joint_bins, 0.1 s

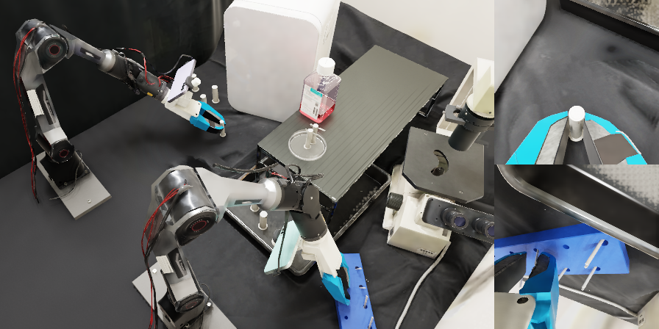R joints -16 92 -49 -41 46 32, 264 -504 41, 8 -52 -85, 92 37 -13, 15. L joints 3 101 -44 89 -39 86, 420 80 42, 50 -62 -61, -78 -62 -1, 12. Camera -108 -562 904, 44 44 -79, 71 -71 0

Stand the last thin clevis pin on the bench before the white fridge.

128 128 128 128 128 128 22 128 128 128 128 128 128 0
